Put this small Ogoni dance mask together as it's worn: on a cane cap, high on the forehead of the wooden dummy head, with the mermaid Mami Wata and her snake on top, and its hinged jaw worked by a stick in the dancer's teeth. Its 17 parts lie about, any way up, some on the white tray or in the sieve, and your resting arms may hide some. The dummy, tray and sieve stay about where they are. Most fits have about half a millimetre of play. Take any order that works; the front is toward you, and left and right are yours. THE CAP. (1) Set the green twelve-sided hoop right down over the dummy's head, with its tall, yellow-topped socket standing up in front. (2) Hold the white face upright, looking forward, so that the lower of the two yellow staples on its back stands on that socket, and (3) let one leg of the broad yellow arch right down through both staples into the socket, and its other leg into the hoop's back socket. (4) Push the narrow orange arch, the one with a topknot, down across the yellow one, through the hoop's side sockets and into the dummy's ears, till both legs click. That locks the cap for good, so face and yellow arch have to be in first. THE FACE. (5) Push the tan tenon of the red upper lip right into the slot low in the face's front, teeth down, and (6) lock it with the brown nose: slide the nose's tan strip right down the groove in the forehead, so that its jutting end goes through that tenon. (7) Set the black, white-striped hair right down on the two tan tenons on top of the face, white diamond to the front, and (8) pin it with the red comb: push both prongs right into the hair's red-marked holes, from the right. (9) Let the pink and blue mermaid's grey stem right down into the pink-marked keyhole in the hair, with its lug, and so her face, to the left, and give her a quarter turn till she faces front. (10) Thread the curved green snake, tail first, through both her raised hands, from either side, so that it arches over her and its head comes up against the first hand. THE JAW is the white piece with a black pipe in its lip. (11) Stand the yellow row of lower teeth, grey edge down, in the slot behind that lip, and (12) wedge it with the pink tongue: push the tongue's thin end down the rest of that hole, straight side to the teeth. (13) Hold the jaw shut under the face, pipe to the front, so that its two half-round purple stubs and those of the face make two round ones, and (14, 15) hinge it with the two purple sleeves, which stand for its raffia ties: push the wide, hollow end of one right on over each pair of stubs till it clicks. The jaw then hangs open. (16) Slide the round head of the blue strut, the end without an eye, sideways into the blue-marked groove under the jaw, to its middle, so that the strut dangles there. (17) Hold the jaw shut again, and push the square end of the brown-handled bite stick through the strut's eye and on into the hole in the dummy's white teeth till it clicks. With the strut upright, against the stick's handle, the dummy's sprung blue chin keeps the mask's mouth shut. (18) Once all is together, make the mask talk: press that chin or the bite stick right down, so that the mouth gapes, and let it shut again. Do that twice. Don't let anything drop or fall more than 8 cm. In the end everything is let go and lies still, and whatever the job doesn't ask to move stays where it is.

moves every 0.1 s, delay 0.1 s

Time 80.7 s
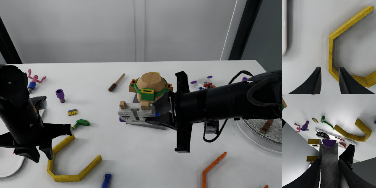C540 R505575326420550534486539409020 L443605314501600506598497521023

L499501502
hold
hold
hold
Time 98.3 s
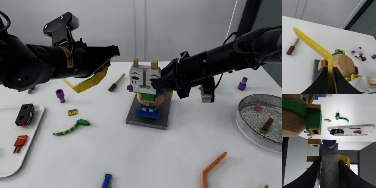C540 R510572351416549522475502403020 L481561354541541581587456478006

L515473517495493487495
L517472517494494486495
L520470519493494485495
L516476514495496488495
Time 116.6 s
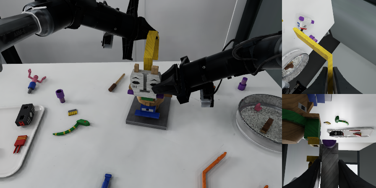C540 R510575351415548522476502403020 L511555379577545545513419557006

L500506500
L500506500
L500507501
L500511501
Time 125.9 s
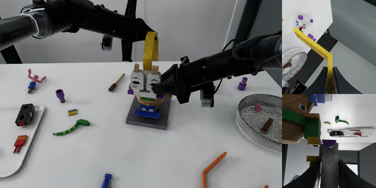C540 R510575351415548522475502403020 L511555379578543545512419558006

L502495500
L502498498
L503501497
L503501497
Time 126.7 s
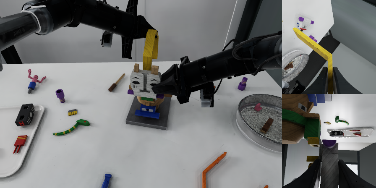C540 R510575351415548522475502403020 L510554379577545545514419558006

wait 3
L501502499
L501503499
L501504499
L500503500
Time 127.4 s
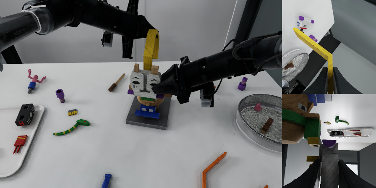C540 R510575351415548522475502403020 L511554379577545544514420558006

hold
hold
hold
hold
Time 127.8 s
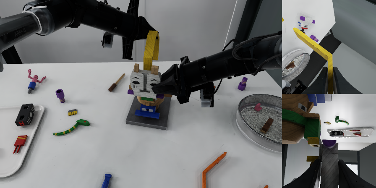C540 R510575351415548522475502403020 L511555379577546544515420558006

L499500501
L500500501
hold
hold
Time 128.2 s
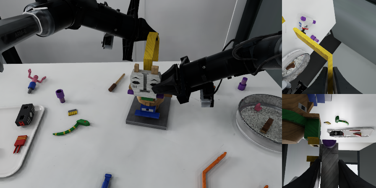C540 R510575351415548522475502403020 L511556379577546544514420558006

L499499501
L499500501
L499501501
L500502500
L500505501
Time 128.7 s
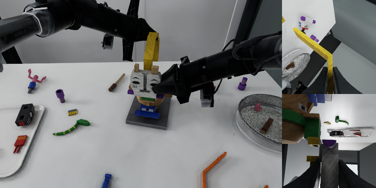C540 R510575351415548522475502403020 L511556379577545544514420558006

L500508501
L500510501
L500513502
L500516502
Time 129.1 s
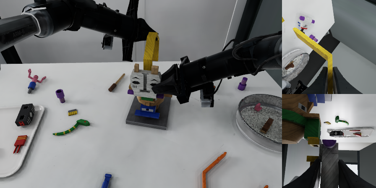C540 R510575351415548522475502403020 L511555379578544545513419557006

L501517502
L501520502
L501522502
L500500500500500500495
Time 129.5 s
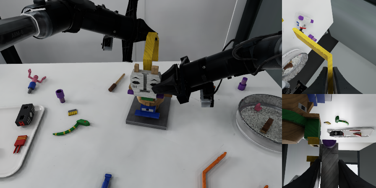C540 R510575351415548522475502403020 L510555379578542545511419557006

hold
L500502500
L500502500
L501498501500500502495
L502494502500500503495
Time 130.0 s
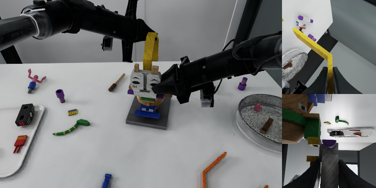C540 R510575351415548522475502403020 L510555379578542546511419557006

L502494502
L501495501
hold
hold
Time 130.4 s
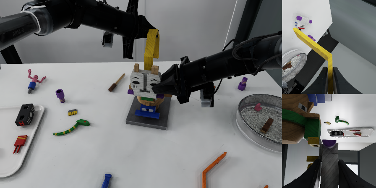C540 R510575351415548522475502403020 L511553379577543546512418557006

hold
L499503500
L499505500
L500505499
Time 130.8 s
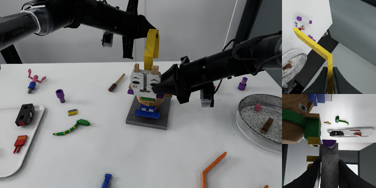C540 R510575351415548522475502403020 L511554379577544546512418557006

L501505499
L501505499
L500504499
L500504499
L500504499
L501504499
L501505499
L500504498
L500502499
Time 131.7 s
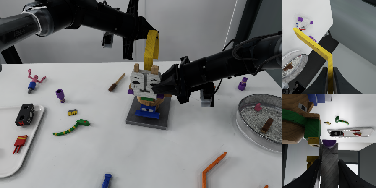C540 R510575351415548522475502403020 L511554379577544546513418556006

L500504499
L500505499
L500506499
L500507499
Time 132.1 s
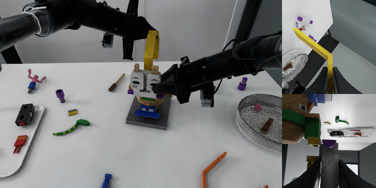C540 R510575351415548522475502403020 L511554379578543546512418556006

L500509500
L499512500
L500514500
L500517500
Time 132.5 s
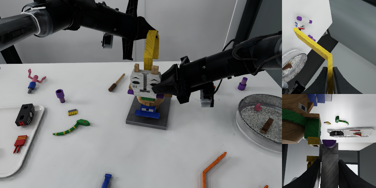C540 R510575351415548522475502403020 L511554379578542546511418556006

L500520500
L501521501499500503495
L500500500500500500495
hold
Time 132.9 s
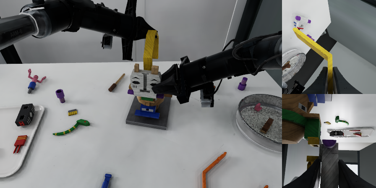C540 R510575351415548522475502403020 L510554379578541547510418556006

L500503500
L500503500
L501501500499500502495
L501499500498500504495
L501499499498501504495
L501499499499501503495
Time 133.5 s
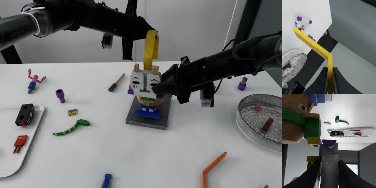C540 R510575351415548522475502403020 L510554379577544546512419557006

L501498499
L501497500
L501497500
L501497500
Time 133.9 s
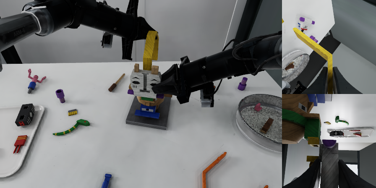C540 R510575351415548522475502403020 L511555379577545545514419558006

L500497500
hold
hold
hold
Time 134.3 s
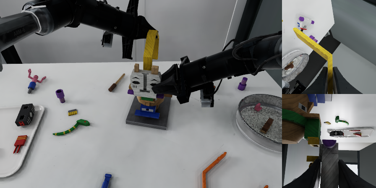C540 R510575351415548522475502403020 L511554379577545545514419557006

hold
L500501500
L500503500
L500503500
L500503500
L500503501
L500502501
L500501500
hold
L500501501
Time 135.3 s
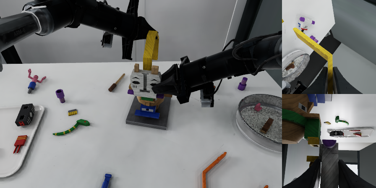C540 R510575351415548522475502403020 L511555379577546545515420558006

L500500501
hold
hold
L499500501
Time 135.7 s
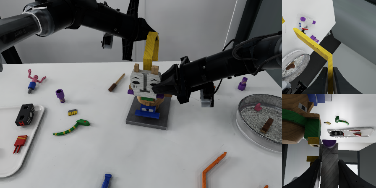C540 R510575351415548522475502403020 L511555379577546544514420558006

L499501501
L499502501
L499502501
L499504502
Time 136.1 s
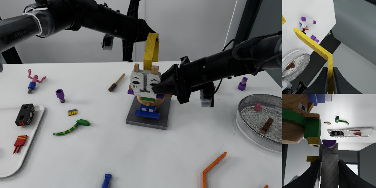C540 R510575351415548522475502403020 L511556379577545544514420558006

L499507502
L499508502
L499511502
L500514503
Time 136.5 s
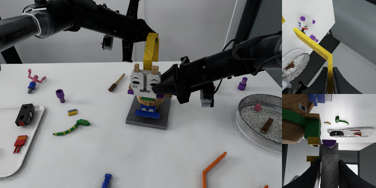C540 R510575351415548522475502403020 L511556379578544545513419557006

L500516503
L500518503
L500500500500500500495
hold
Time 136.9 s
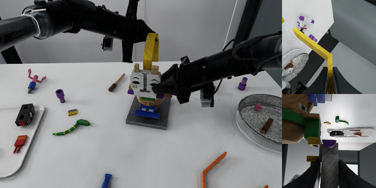C540 R510575351415548522475502403020 L511556379578543545512419557006

hold
hold
R501500501 L500501501
R502499502 L501501502500499502495
R502499502 L501501502
